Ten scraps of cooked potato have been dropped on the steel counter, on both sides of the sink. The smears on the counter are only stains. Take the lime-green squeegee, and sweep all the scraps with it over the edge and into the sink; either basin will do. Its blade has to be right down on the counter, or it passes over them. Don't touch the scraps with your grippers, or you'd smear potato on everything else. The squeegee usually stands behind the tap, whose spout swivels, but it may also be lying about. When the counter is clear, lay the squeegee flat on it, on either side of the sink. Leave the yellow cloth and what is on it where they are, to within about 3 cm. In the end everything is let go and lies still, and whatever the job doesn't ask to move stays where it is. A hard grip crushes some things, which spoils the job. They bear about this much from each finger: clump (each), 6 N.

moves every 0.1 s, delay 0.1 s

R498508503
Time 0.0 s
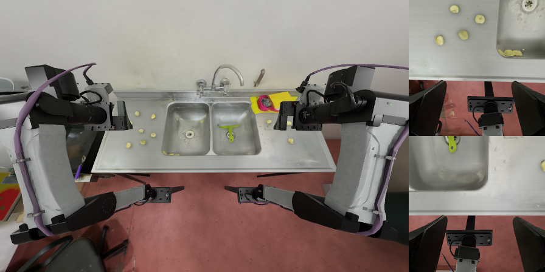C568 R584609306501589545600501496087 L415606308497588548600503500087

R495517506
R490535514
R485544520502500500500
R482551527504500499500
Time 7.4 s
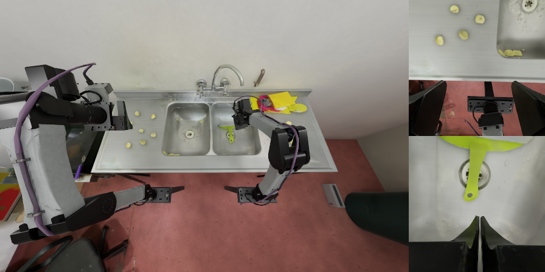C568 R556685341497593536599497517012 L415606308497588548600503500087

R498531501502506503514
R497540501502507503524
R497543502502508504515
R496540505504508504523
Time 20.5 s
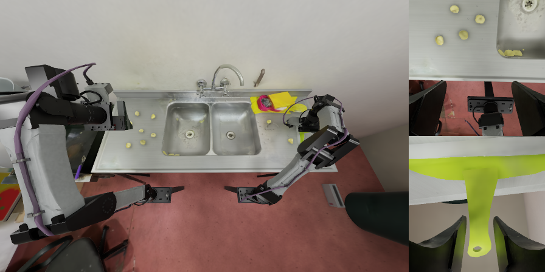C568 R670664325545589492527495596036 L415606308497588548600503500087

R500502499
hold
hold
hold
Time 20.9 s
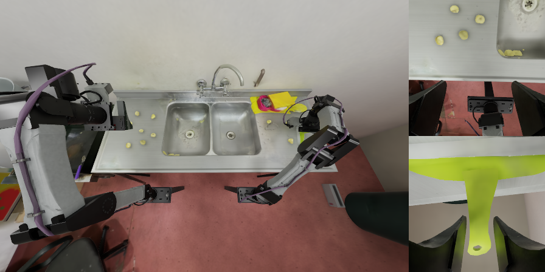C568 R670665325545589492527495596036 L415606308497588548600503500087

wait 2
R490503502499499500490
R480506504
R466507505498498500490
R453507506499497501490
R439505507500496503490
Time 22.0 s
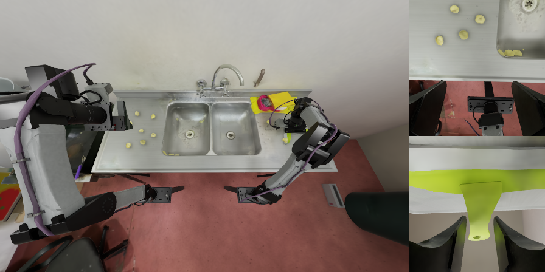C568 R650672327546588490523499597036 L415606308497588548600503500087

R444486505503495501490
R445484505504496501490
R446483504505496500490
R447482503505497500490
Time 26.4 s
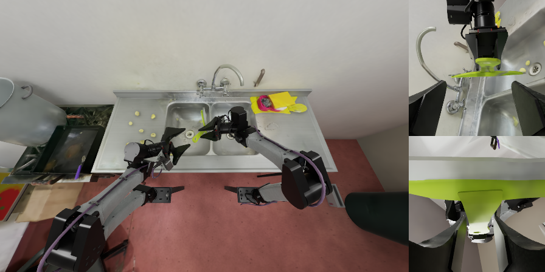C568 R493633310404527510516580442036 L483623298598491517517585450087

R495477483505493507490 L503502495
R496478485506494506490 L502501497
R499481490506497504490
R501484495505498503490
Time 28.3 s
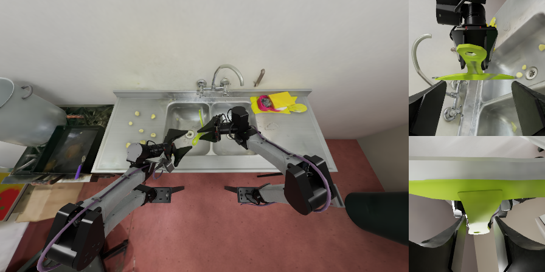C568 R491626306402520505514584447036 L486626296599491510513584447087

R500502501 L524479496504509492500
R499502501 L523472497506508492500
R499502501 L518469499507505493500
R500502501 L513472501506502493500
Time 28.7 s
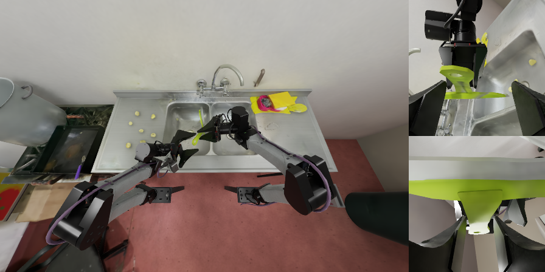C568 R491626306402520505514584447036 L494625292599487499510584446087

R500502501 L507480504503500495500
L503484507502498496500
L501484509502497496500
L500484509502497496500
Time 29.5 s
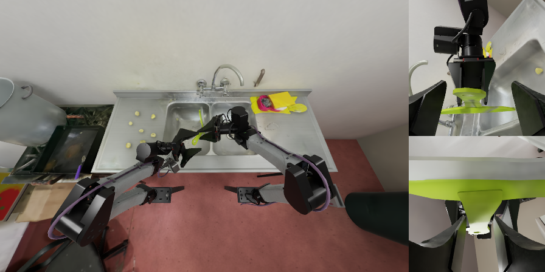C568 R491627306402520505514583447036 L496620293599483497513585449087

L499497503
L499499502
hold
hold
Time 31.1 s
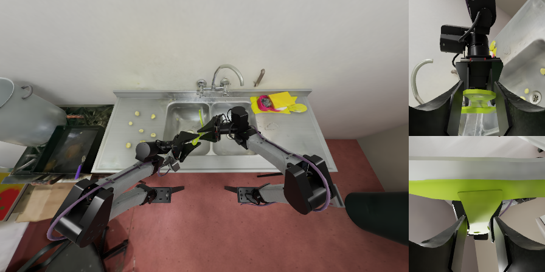C568 R491627306402520505514583446036 L496619294599483498514584448035

L500499500501500500466
L500499500501500500466
L500500500501500500466
R500501500500500499528
R500501500500500499528
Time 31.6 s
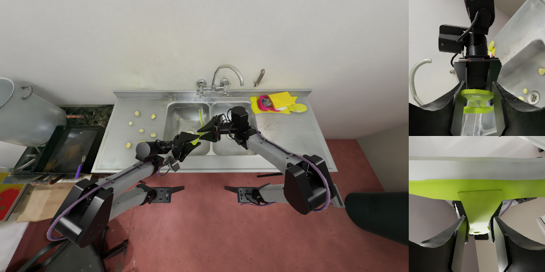C568 R491627306402520505514583446037 L496619294599483498514584448035

R500501500500500499525
hold
hold
hold
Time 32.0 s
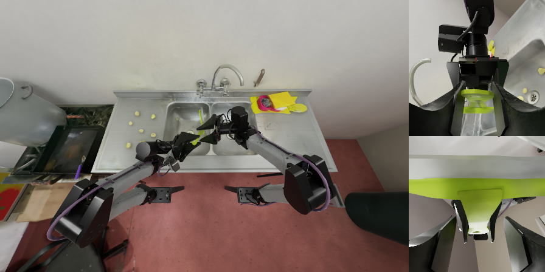C568 R491627306402520505515583446063 L496619294599483498513584447035

hold
R509495499 L493502501499498500490
R518492498 L485506503497496501490
R526490496504501500500 L472510509492491501490
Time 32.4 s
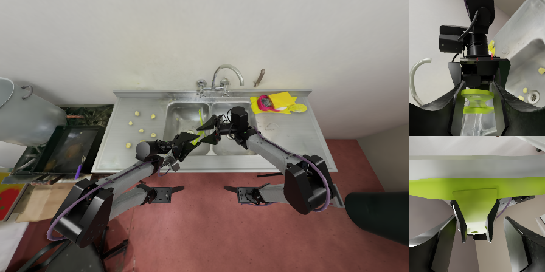C568 R493628306403522505516582445063 L495619295599483500514584448035

R532485493508501499500 L463515511487487501490
R532484489518500496500 L454518518479482499490
R530488488525500492500 L449518524474478497490
R530493490531501488500 L444518530469474494490
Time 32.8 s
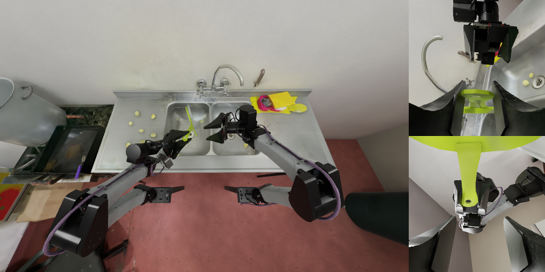C568 R501626307404524511516586452063 L483619300597483516523581447035

R532495494536504485500 L441518533467471492490
R533494498539504482500 L438520534465468489490
R533493501540504479500 L436523534464467487490
R533495503539504476500 L434524533465466485490
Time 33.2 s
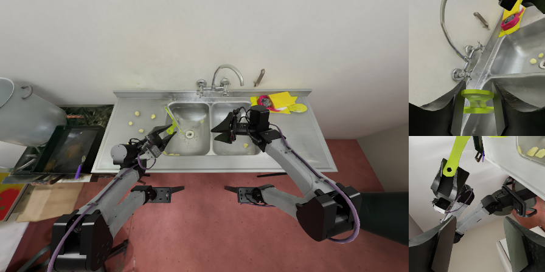C568 R511625306409534526531594485063 L462620312585485551548564440035

R534495505538504473500 L432523532467466484490
R537494506537503471500 L430518530470465482490
R539493507536502470500 L428514528472465482490
R542492507534501468500 L427513523474465481490
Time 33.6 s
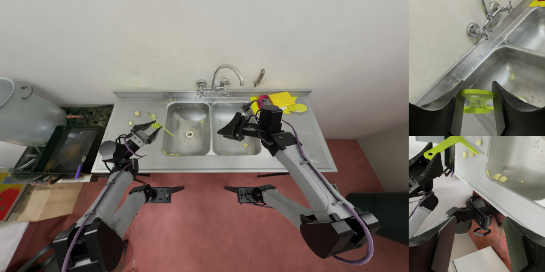C568 R521624308421544542554583516063 L441624321560494580574540447035

R543492507533500467500 L427513520475464480490
R545489506533500466500 L427515516476464480490
R547487506532499465500 L426517513476464479490
R548483505531499466500 L425519510476464478490
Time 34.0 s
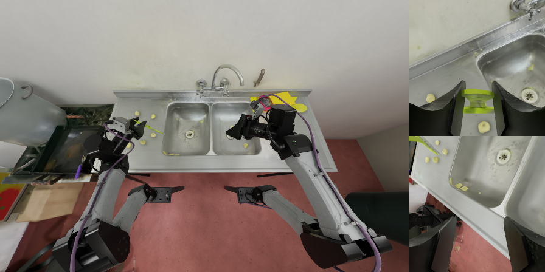C568 R531624309434552554574558535063 L422624327533503594592522467035

R548479506530499467500 L426521507476463478490
R542478504527500471500 L429521503477464478490
R536478503524500475500 L430522500477463478490
R527480503519500481500 L432523497478463478490
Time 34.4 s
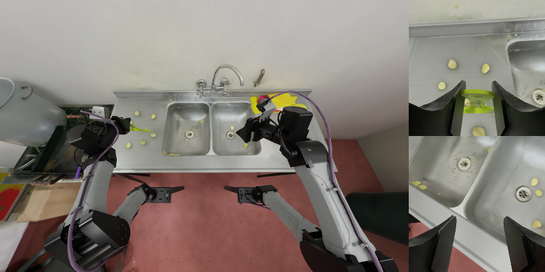C568 R545621310450555567586520547063 L396626331497523597600499503035

R522482503515500486500 L434524494478462478490
R514484502510500491500 L437525492478462478490
R509485502508501495500 L439525489479461478490
R506484501507501498500 L441527487479461480490
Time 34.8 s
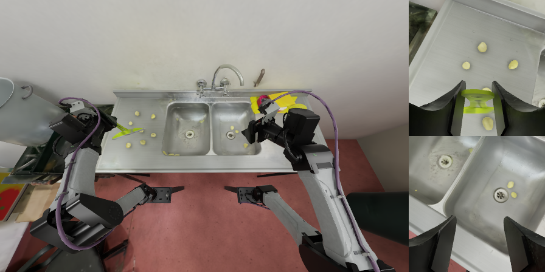C568 R549620311456556570587507550063 L376630332471544585592486538035

R504485501507501499500 L444528485479460481490
R504485501506501500500 L446530484479459482490
R503484501506501500500 L447530483480458484490
R503485501506501500500 L446531480481456487490
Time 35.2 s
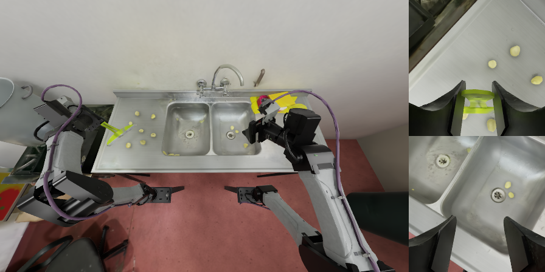C568 R550619311456555571587505549063 L358634332453564561570484570035

R501489500505501500500 L446532478482455489490
R501495501 L448532476484457493490
R500498502 L450532475487460496490
R500500503 L461536476489467498490
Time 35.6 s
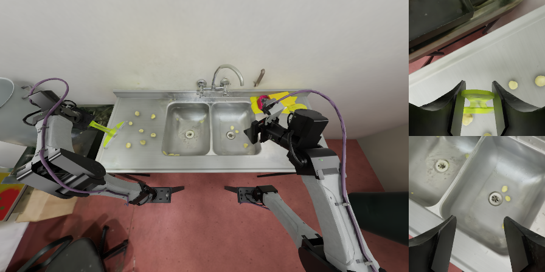C568 R550616310456552574587503549063 L340640330440574532539492592035

R500500503 L469538479492473499490
R499500503 L481543483494481499490
R499500503 L488544488496486500490
R499500502 L492540491497490500490
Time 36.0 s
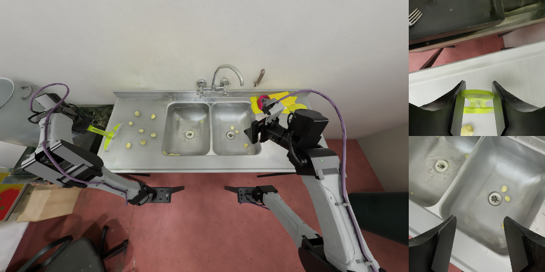C568 R550616311457552574587503549063 L334649326437576517522497597035

R499501502 L493538493498492500490
R499502501 L493530495498494500490
R499502501 L494524495499494500490
R499503500 L494520495499494500490
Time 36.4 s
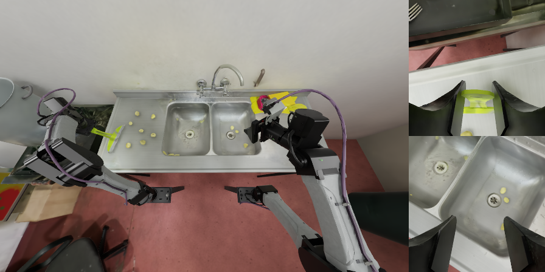C568 R550615311457551575587502549063 L333654326436576516521497598035

R499503500 L495520493498494500490
R500503500 L496520493497494500490
R500503500 L497521492497495499490
R500503500 L497518493497495499490
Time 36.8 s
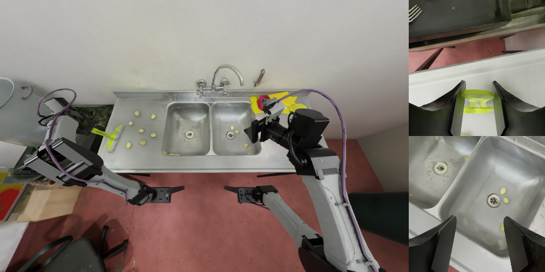C568 R550615311457551575587502549063 L333656326436575514518498598035

R500503500 L498512495498497499490
R500503499 L498503498
R500502499
R500502499
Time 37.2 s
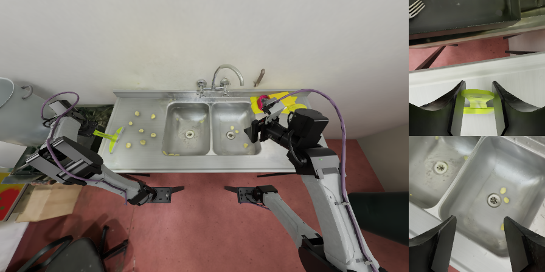C568 R550616311457551574587502549063 L332658324436576511515499599035

R500502499
R500502499
hold
hold
hold
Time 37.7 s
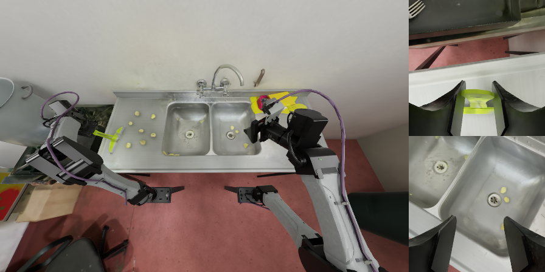C568 R550616311457551574587502549063 L332658324436576511515499599035

L510500500500500501490
L520499500
L535500499501501500490
L549498499
L560498501499503497490
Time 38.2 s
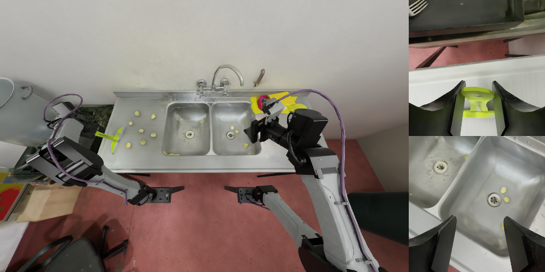C568 R550616311457551574587502549063 L337661323434575510513499599035

L560495504500502497490
L557493501
L557493497
L557492495
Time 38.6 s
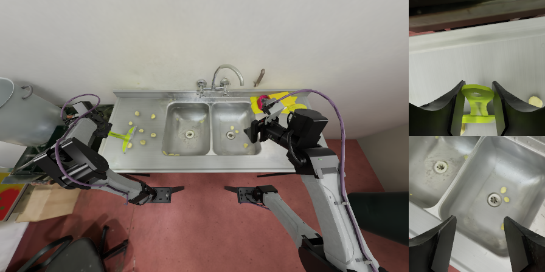C568 R550616311457551574587502549063 L353663325436576511515499599035

L556491495501500498490
L555491494
L554491493500499498490
L554491493
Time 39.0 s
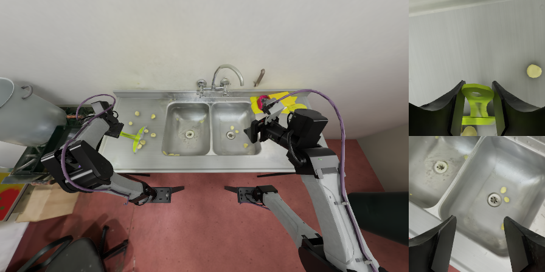C568 R550616311457551574587502549063 L369664325437576511517499599035

L554491493500498498490
L554492491500498497490
L554492489500498497490
L553491488500498498490
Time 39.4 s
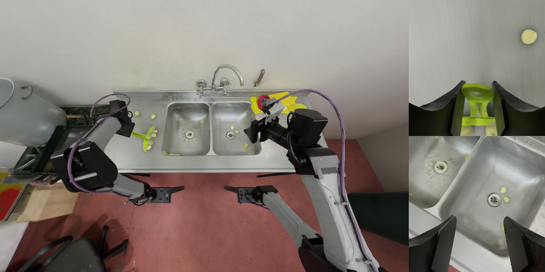C568 R550616311457551574587502549063 L385665327438577512517498598035

L553491487500498498490
L552491487500497498490
L551492486500497498490
L550491486499497498490
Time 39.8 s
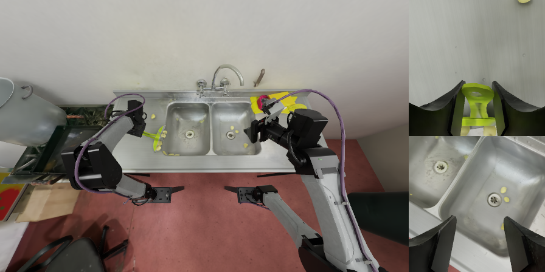C568 R550616311457551574587502549063 L399665327439578513518498598035

L548491486499497499490
L539483487499497499490
L530476490499497500490
L519461492499497500490
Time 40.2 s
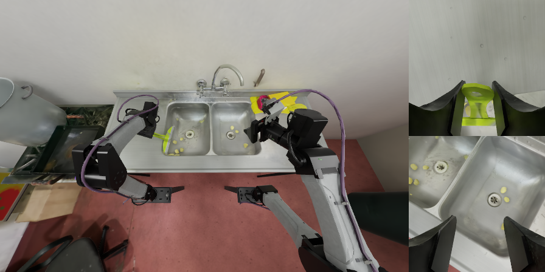C568 R550616311457551574587502549063 L413665326440579514518496598035

L513450491498497501490
L503448491496498502490
L495451490495499502490
L478464492494500504490
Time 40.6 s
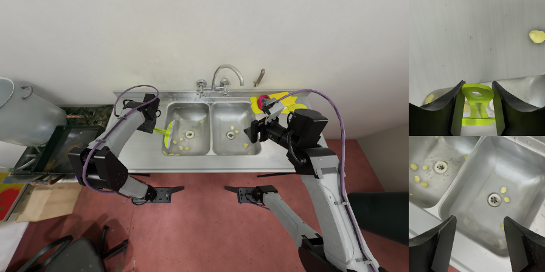C568 R550616311457551574587502549063 L417650330440578516515491598035

L464475496493500505490
L443484504493500507490
L431487513494502508490
L426488522496504509490
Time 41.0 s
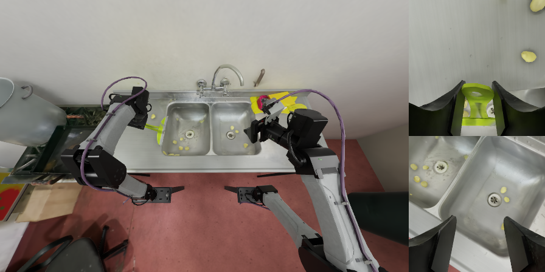C568 R550616311457551574587502549063 L401647331436576510511496599035

L426486530498505509490
L427484534500506509490
L427484536501506509490
L426483535501506510490
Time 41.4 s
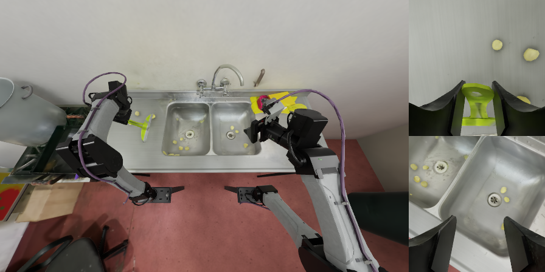C568 R550616311457551574587502549063 L379647339431572508510498599035

L426483536501506510490
L427483536501506510490
L428483535500506509490
L437485531500505508490
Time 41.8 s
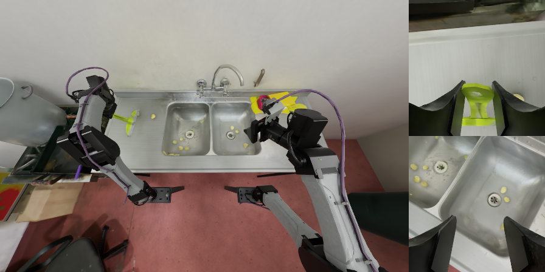C568 R550616311457551574587502549063 L354646349425566509511498599035

L445488527500505507490
L463501519500505505490
L474512515499505504490
L487521510499505502490
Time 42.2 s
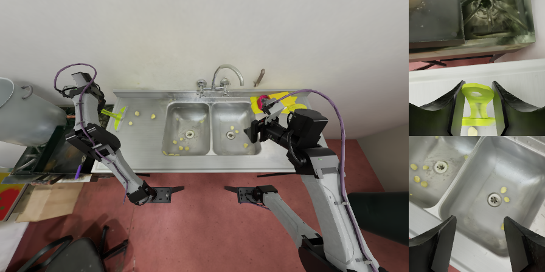C568 R550616311457551574587502549063 L335649357421560510511499599035

L492526511501505501490
L496523509501504501490
L498516509502503501490
L498504510504503501490
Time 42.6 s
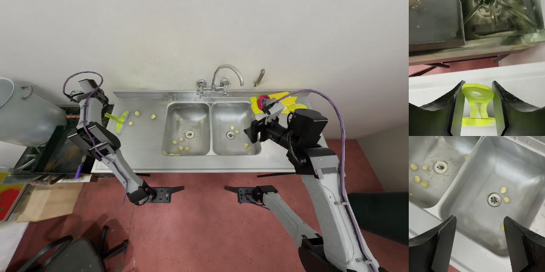C568 R550616311457551574587502549063 L333657358420559510513500599035

L500503507502503500490
L501502504500503499490
L502502503500503499490
L502502503499503499490
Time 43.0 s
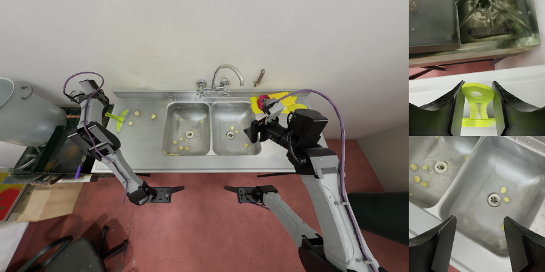C568 R550616311457551574587502549063 L333657359420558511513498599035

L502502503499503499490
L503502502500503499490
L503502502500503498490
L503502501
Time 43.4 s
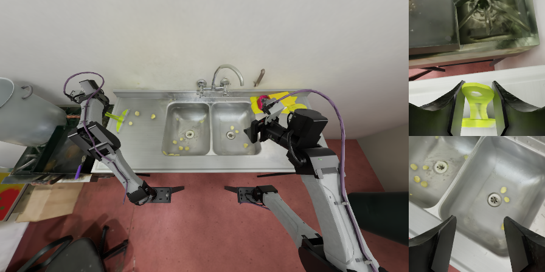C568 R550616311457551574587502549063 L332657360419558512514498599035

L504501500
L504501500
L504501500
L504500499
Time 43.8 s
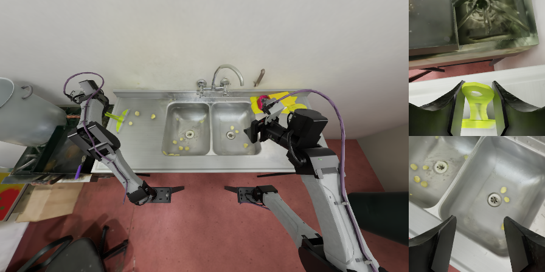C568 R550616311457551574587502549063 L332658360420558513515498599035

L513501500499500500490
L522501501498500502490
L533502500
L545503502498499501490
L552502502
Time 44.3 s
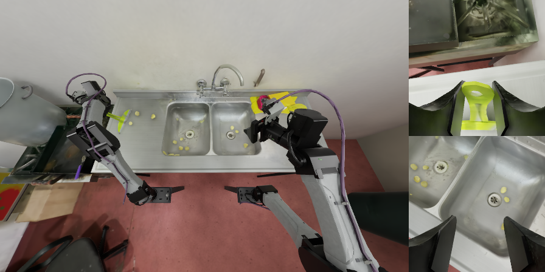C568 R550616311457551574587502549063 L338659360420558514516498599035

L551499500499498501490
L547495495499496501490
L544491493499495502490
L542487492500495503490
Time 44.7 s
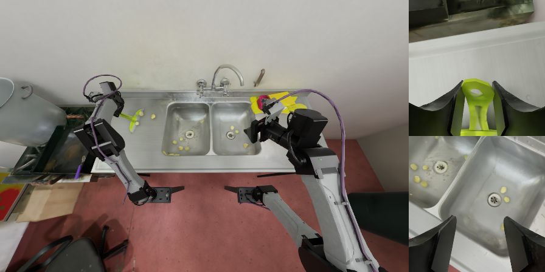C568 R550616311457551574587502549063 L355664362423562515518499598035

L543485492500495504490
L542483492500495504490
L541482493501495505490
L540482492501495505490
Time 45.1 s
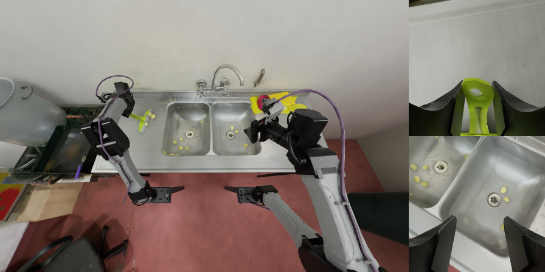C568 R550616311457551574587502549063 L370666362424564515519500598035

L540482491501494505490
L540481491501494505490
L540481491502495505490
L540481493502495505490
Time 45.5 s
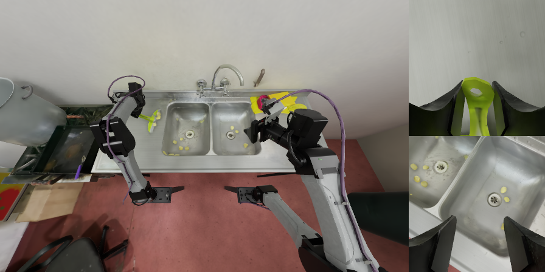C568 R550616311457551574587503549063 L384667361425565513518500598035

L539480494502495505490
L538480495503495506490
L537480498503495506490
L535484500504496506490
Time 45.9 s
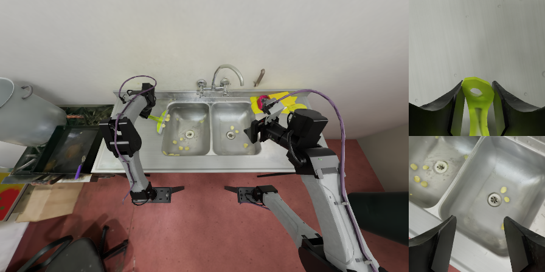C568 R550616311457551574587503549063 L400666360427567513519501598035

L534487502503498506490
L532490503502502507490
L530490507502505507490
L523481508502505508490
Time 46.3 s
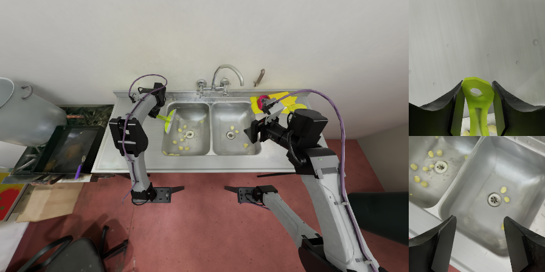C568 R550616311457551574587503549063 L413666361428567517523500597035

L516473508503504507490
L507459506503501507490
L502450502502499507490
L495453497501498506490
